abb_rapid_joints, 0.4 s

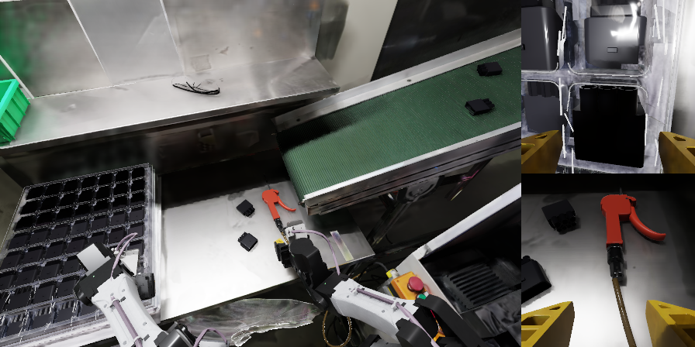R joints 41 78 26 21 18 10, 306 -32 97, 81 30 -50, 35 -94 1, 47. L joints 52 60 42 -56 0 33, 127 394 101, 17 23 -96, 34 -93 -16, 63. Camera -59 30 841, 65 4 -76, 6 -100 0
T_ROB_R: MoveAbsJ [40.8,78.5,25.9,20.6,18.2,10.1], vmax, fine, tool0;
T_ROB_R: g_MoveTo 46.7;
T_ROB_L: MoveAbsJ [51.5,59.6,42.2,-56.2,0.0,33.1], vmax, fine, tool0;
T_ROB_L: g_MoveTo 63.4;

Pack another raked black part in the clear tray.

T_ROB_R: g_MoveTo 47.5;
T_ROB_L: MoveAbsJ [36.4,67.1,58.1,-64.9,0.2,10.7], vmax, fine, tool0;
T_ROB_L: g_MoveTo 68.4;
